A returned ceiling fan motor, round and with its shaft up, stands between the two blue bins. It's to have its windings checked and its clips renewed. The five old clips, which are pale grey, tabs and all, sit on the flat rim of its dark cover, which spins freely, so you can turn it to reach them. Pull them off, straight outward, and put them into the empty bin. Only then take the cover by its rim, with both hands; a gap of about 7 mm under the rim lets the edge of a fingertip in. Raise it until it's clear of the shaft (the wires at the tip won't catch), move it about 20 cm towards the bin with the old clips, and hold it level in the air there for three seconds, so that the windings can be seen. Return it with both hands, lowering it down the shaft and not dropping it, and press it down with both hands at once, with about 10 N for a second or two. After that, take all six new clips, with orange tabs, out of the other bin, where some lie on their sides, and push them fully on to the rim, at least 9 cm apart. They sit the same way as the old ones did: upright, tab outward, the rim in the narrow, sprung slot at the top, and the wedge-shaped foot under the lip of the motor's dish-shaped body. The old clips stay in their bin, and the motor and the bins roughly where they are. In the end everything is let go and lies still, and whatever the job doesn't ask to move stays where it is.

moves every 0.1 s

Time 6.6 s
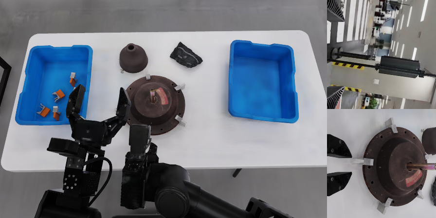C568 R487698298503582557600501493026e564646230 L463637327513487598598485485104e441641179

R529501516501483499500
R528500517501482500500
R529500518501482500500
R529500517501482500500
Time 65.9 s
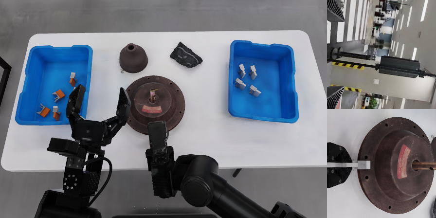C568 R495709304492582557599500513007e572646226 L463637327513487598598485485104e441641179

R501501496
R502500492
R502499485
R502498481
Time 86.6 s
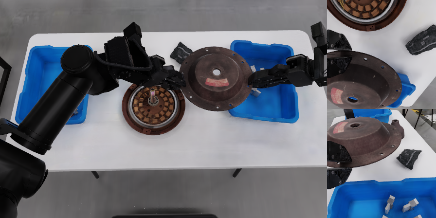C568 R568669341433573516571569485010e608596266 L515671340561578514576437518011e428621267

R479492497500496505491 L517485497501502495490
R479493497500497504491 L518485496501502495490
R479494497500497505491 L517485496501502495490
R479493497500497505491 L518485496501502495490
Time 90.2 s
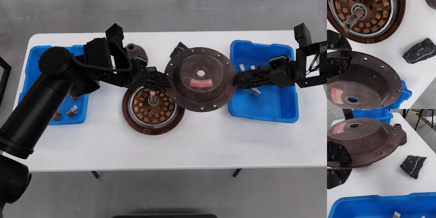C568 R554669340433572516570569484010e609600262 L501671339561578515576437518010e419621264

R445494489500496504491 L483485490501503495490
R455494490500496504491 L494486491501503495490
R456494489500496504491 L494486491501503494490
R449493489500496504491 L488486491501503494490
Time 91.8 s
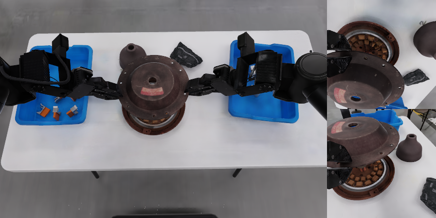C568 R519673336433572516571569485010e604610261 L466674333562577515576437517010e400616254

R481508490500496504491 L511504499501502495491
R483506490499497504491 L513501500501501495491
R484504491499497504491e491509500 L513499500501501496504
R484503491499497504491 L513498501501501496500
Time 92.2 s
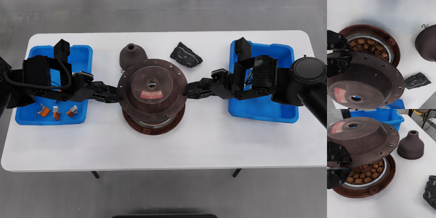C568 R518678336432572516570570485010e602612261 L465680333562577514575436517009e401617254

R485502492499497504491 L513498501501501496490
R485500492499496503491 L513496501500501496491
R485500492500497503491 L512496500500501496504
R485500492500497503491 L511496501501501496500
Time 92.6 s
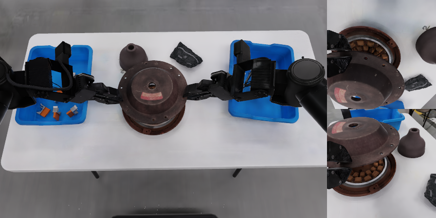C568 R518680336432572516570570485010e601613261 L465682332562577514575436517009e402617255

R486498492500497503491 L512495501501501496490
R486497492499497503491 L512493501501501496491
R486496492499497503491 L512492501501501496504
R486495492499497503491 L512491501501501496500
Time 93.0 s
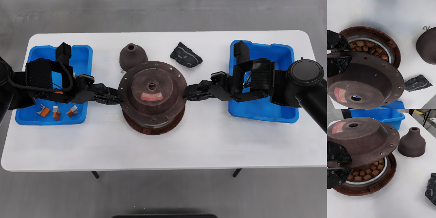C568 R518681336432572516570570485010e601613261 L465683332562577514575436517009e402617255

R485495492500497503491 L512491501501501496490
R485495492500497503491 L512491501501501496491
R486495492500497503491 L512491501501501496504
R486495493500497503491 L512491501501501496500
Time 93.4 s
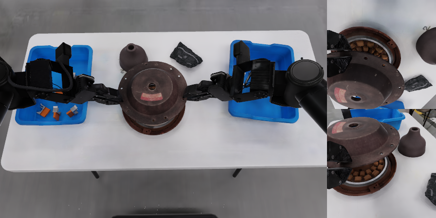C568 R518681335432572516570570485010e601613261 L465683332562577514575436517009e402617255

R486495493500497503491 L512491501501501496490
R486499491499497503491 L513494500501501496491
R486502490499497503491 L513498499501501496504
R486511491499497503491 L513507500501501496500
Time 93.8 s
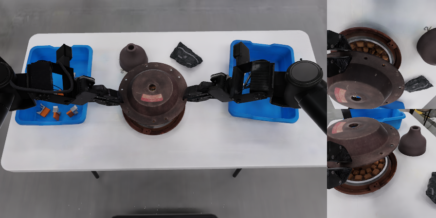C568 R518683335432572516570570485009e600614261 L465685332563577514575436516009e403618255

R486518491500497503491 L512513500501501496500
R486522490499497503491 L512516499500501497490
R486524491499498503491 L512517500500501497491
R486524492499498503491 L512518501500501496504
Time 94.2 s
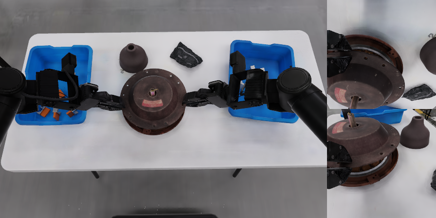C568 R518692335432571516570570486009e597616262 L465694332562577514575436516009e405619255

R486523493499498503491 L512517502501501496500
R486518493499498503491 L512512503501501497500
R486513494499498503491 L513509503501501497500
R486508495499498502491 L513504504501500497500
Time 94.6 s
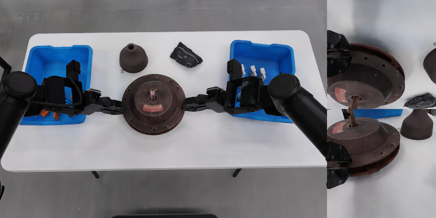C568 R518701334431571516570570486009e593618263 L465703331563577513575436516009e408620257

R486505495499498502491 L512500503501500496500
R489502495500497503514 L510498503501501496514
R492501495500498503500 L508497503501501497500
R497500497499499502496 L505497503501501498496
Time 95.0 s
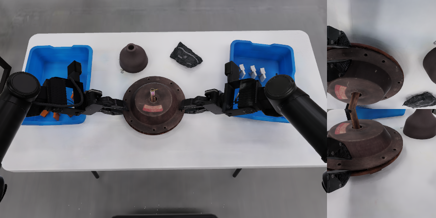C568 R517704333430570514569572487018e591618264 L466704332565575514573434516019e409620258

R504502500500499501491 L497501501500500499490
R506503501500499500493 L494502501500500499492
R506501500 L493501502
R506500500500500500510 L492499501500500500509
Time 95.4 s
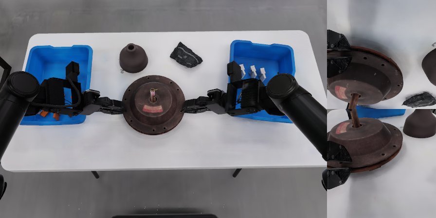C568 R519704333429569513568572487010e591618265 L465705333566574514572433515011e410619259

R506498499500500500510 L492498500500500501509
R504501499500500500508 L494500499500500501507
R501504499 L497501500
R500507499 L498504500
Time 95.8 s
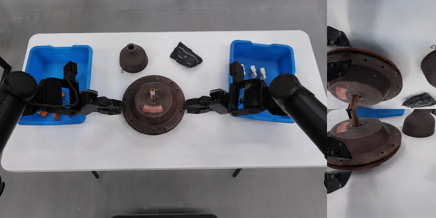C568 R520704334429569514568572487020e592617264 L463705332565574514573433515019e409619259

R499508499 L498506500
R499507499 L500505500
R500505500 L499504500
R500503500 L499503500
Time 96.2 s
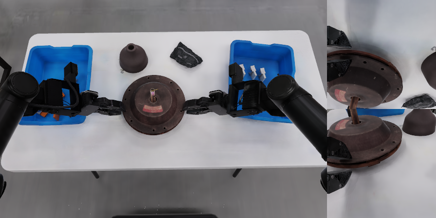C568 R520706334429569514568573487020e590618265 L463706333566574514572433515019e409619260

R500503499 L499503500
R500503498 L499503500
R500503498 L498502499
R500503498 L498502499
R500503498 L498503499
R500503498 L498503499
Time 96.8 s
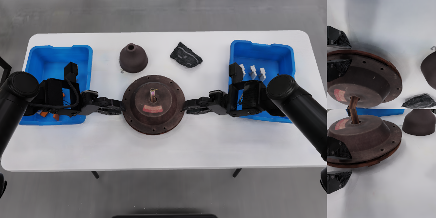C568 R520706334429569514568573487021e590618265 L463706333566574514572433515020e410619260

R500503498 L498503499
R500502498 L498503499
R500502499 L498503499
R500502499 L498503499
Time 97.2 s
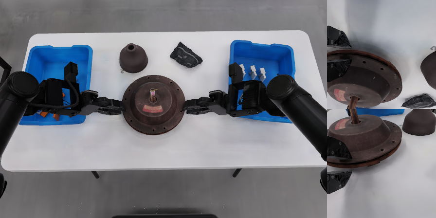C568 R520706334429569514568572487021e590618265 L463706333566574515572433515020e410619260

R500502499 L498503498
R500502498 L498503498
R500502498 L498503498
R500502498 L498503498
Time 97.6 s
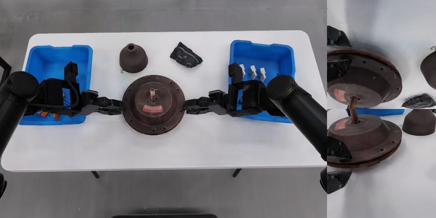C568 R520706334429569514568572487021e590618265 L463706333566574515572433515020e410619260

R501502498 L498503498
R501502498 L498503498
R500502498 L498503498
R500502498 L498503498
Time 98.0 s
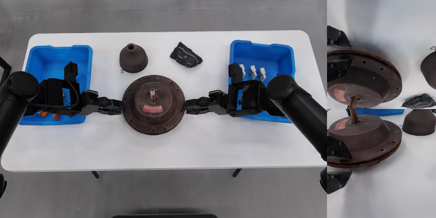C568 R520706334429569514568572487021e590618265 L463706333566574515572433515020e410619260

R501502499 L498503498
R502496498 L497496498
R503489498 L496489498
R507471499502500500500 L491475499499499501500
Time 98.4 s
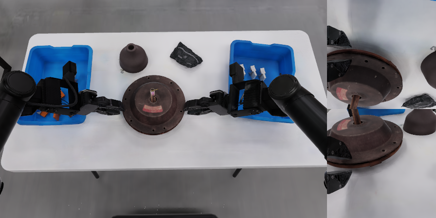C568 R521703333430570513569571487021e594617263 L462703332565575514573434516020e407619258

R508457501504501501500 L488465500499497503500
R511456501509502501500 L482473502500493506532
R511461500513501501500 L480485501499491508532
R508471497511501501500 L484493499499492508524
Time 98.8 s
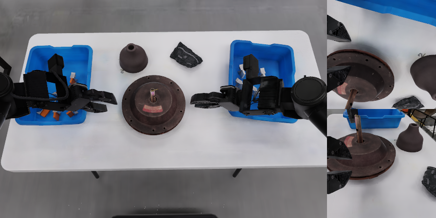C568 R526688333430567524568573495021e607614254 L455694333555581519577442526047e401619251

R509471498512501501500 L484492501499491508509
R512468498515501501500 L481492501498490509500
R511471499512502501500 L483493501499492508500
R510472497512501501500 L484493501499491508500
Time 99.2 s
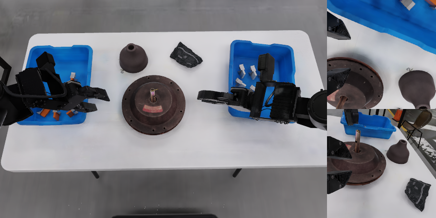C568 R531677333430561538568573506021e617610243 L447691333542588523579452538052e397620245

R513468498514501500500e519489472 L480492501498489509500
R512472498512502500500e516490476 L484493501499492508500
R511471498512502501500 L484495501499492508500
R515469497514502501500 L479497501498490509500
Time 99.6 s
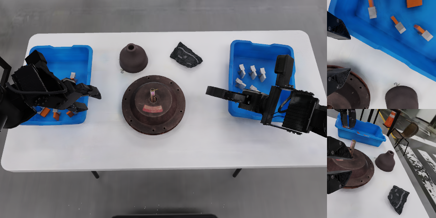C568 R535667332432554549568571516021e623606235 L441690333528593525579463549052e395621242

R513474498512501501500 L483497501499491508500
R512475496511501500500 L483498502499491508500
R515470497514502500500 L479499501498490510500
R513474498512501500500 L483498502499492508500
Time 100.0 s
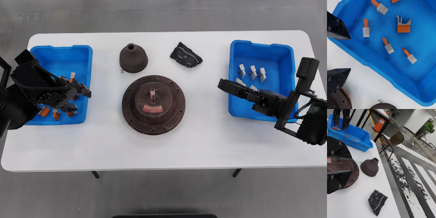C568 R543654332433542562569567529021e629595227 L431689334510596525574476562052e395622240

R510482496508501500500 L483498502499490508500
R510481498509501500500 L475499502497487511500
R506488498506500500500 L474500502497486512500
R501496499 L474500504498486513500
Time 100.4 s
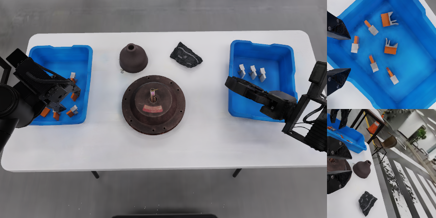C568 R546649331434536566569564534021e631590224 L421690334492597522565489575052e397623241

R499498500 L475503503498486513500e504497511
R500497501 L475506503497486512500e505496514
R500497501 L471507502497486513500
R500498501 L473508502497486513500
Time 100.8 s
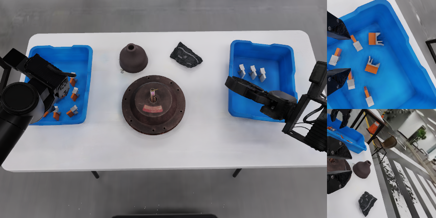C568 R546649331434536566569564535021e631590224 L409692335467594512546504589052e400622247

L474508502497486513500
L471505503497487514500
L480501503498493509500
L482502503499494507500
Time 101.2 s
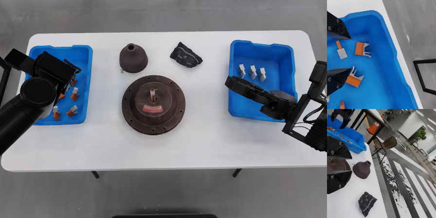C568 R546648331434536566569564535021e631590224 L401695335454589504532513594052e401616255

L482505502499493507500
L484505501499493507500
L487503502499495506500
L491504501499497503500
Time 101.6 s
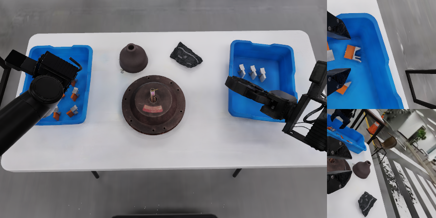C568 R546648331434536566569564535021e631590224 L395698335446584497522517596052e405615260

L493504501
L493504501500499501500
L494504501e501494506
L495504501500499501500e501493507
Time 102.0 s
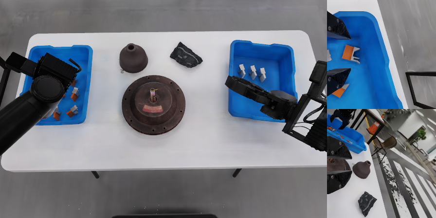C568 R546648331434536566569564535021e631590224 L393700335446584496520518596052e406615261

L491502502
L495501501
hold
hold
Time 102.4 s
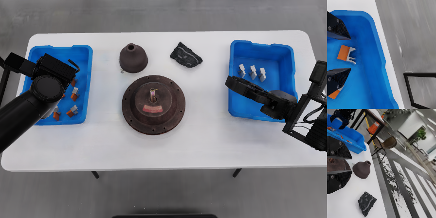C568 R546648331434535566569564535021e631590224 L391701335445583496519518597052e407614262

hold
L496505502500500501500
L492511502500500502500
L489516501500500503500
L487519501501501503500
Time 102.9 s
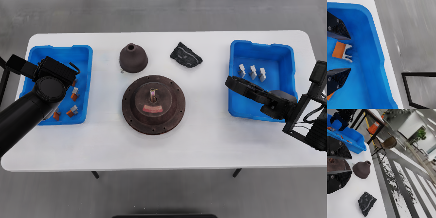C568 R546648331434535566569564535021e631590224 L388705337443582497519517597052e410616263

L487519499
L486518497
L489514498
L492510497
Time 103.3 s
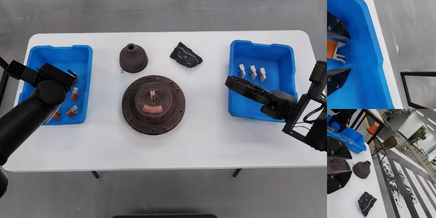C568 R546648331434535566569564535021e631590224 L384711336442581498520517597052e413617264

L496505498499499500460
L499502498499500500460
L500501499500500500460
L499501499500500500460
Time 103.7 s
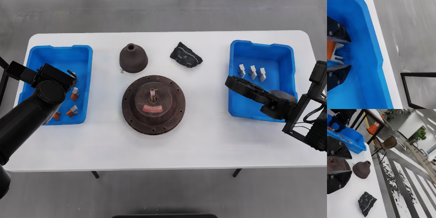C568 R546648331434535566569564535021e631590224 L384712336442581497519517597041e414617264

L499501499500500500460
L499501499500500500460
R489498495 L501494500
R478495491 L503487500
R468495487 L509478502502502499490
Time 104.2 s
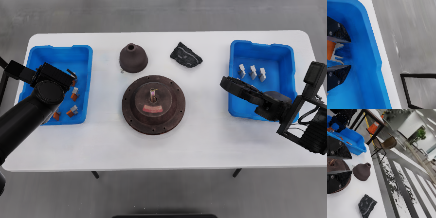C568 R541647330434536566569563535021e631592224 L384709335442581497520518596041e411616263

R465496485 L514473504505505497490
R464496484 L517473503505506496490e470484489
R475497489 L513483501503504497490e482486496
R475498489 L514479503504505498490
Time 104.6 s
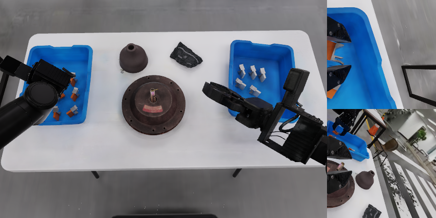C568 R530646325434535566569564535021e629596225 L389701336445583504525512596041e402612259

R471499488 L517473502506506496490
R464498484 L520469503507507495490
R476499489 L514479502504505497490
R475500489 L519485500504505497490
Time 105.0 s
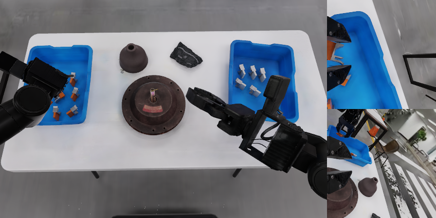C568 R519645321434535566569564535021e626604226 L395691336450585514533504594041e394608254

R470502488 L525483500506506496490
R463501484 L529480499506507495490
R476501489 L520486500504505496490e491489497
R476503492e484523500 L522488500505505496490e493490498
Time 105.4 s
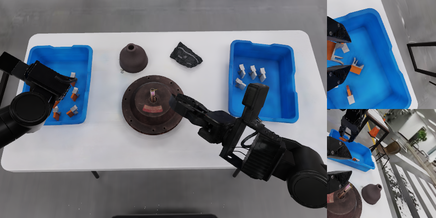C568 R507646317434535566569564535021e621613227 L404686335456587523540496591041e390605251

R471506494e478529502 L528485500506507496490
R466507493 L535484500507508495490
R474508499 L535484499507507495490
R482507505 L536484498506507495490
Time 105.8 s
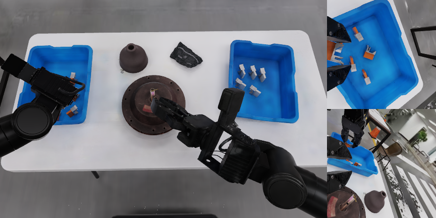C568 R495648315434535566569564535021e612624229 L418679335466586537549484585041e388603249

R487507510 L535484499506508494490
R492505506 L534484499507508494490
R498503501 L533484498507507495490
R501502499 L536485498507507495490
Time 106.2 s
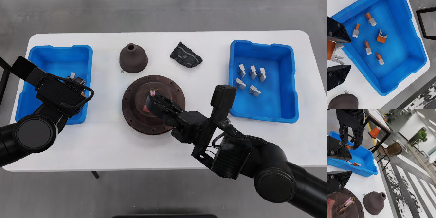C568 R492649318434535566569564535021e608626231 L432673335476584548557472577041e387603248

L536485498506507495490
L536485497506508494490
L536484498507508494490
L520491498504504497490
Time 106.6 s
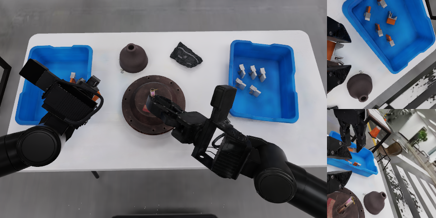C568 R492650317434535566569564535021e609626231 L444667334487581557561462569041e387604248

L522491498503504497490
L529487499505506496490
L537484498507508495490
L535485497506508495490
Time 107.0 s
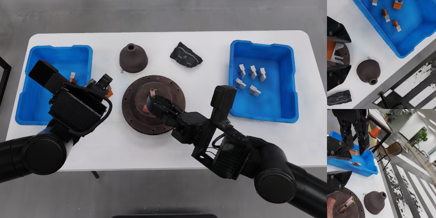C568 R492650317434535566569564535021e609626231 L456662334497577564565453560041e389606249

L536486496506508494490
L536485498507508494490
L534486496506507495490
L529487497505506496490
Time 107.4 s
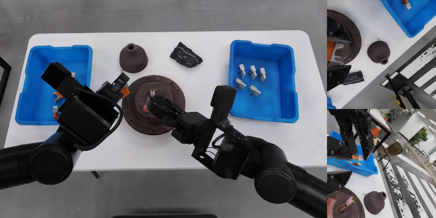C568 R492650317434535566569564535021e609626231 L470656333509571570567443548041e391608250

L525489498504505496490
L520491499503504497490
L517493498503504498490
L514494499503503498490
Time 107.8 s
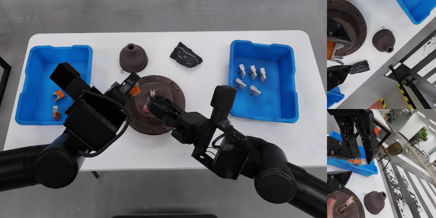C568 R492650317434535566569564535021e609626231 L477653333515567573567439542041e392609251

L511495499502502498490
L509495499
L508496499501502499490
L509496499502502498490
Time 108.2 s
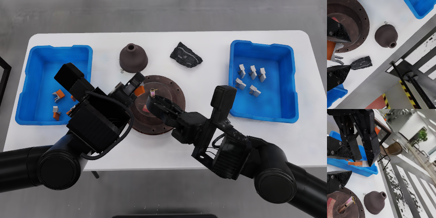C568 R492650317434535566569564535021e609626231 L481652333519565574567437539041e393610251

L508495500
L508496499501502499490
L505497500
L501498500
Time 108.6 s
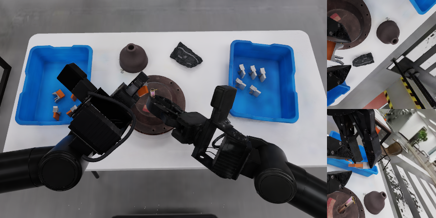C568 R492650317434535566569564535021e609626231 L483651332521564574567435537041e394611251

L500498500
L500498500
L500498501
L500498501
L500498501
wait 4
R496503503503502503500
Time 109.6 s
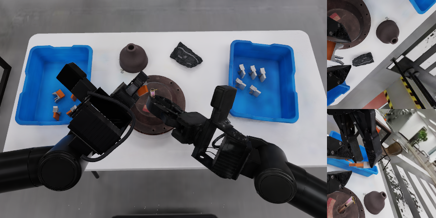C568 R492650317434535566569564535021e609626231 L483651332521564574567435537041e393610251

R492505506506504505500
R488511506506504506500
R489510507506503505500
R493509504503502503500
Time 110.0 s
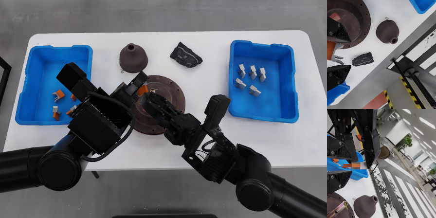C568 R489652321435523573566565538021e602633227 L483651332521564574567435537041e393610251

R494506504
R494503506
R494501507
R495500505
